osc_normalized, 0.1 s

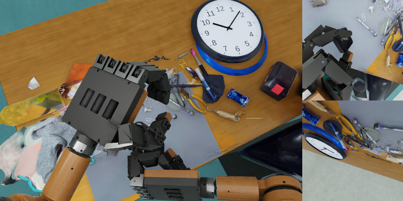R 513 58 65, 83 -15 -53, -33 -91 -25, 49, tips -93 -72 150, -116 -136 143, -77 -139 150, -37 -91 43, -18 -109 36. L 588 58 252, -11 -71 -70, 99 -3 -13, 33, tips -96 78 145, -91 108 145, -68 125 143, -37 90 42, -19 109 35. Camera 444 150 760, 29 -12 -95, -10 -99 10

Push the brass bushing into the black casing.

[0.006, -0.003, -0.027, 0.000, 0.000, 0.000, 0.37, 0.000, 0.000, 0.000, 0.000, 0.000, 0.000, 0.000, 0.000, 0.000, 0.000, 0.000, 0.000, 0.000, 0.000, 0.000, 0.000, 0.000, 0.000, 0.000, 0.000, 0.000, 0.57, 0.000, 0.000, 0.000, 0.000, 0.000, 0.000, 0.000, 0.000, 0.000, 0.000, 0.000, 0.000, 0.000, 0.000, 0.000]
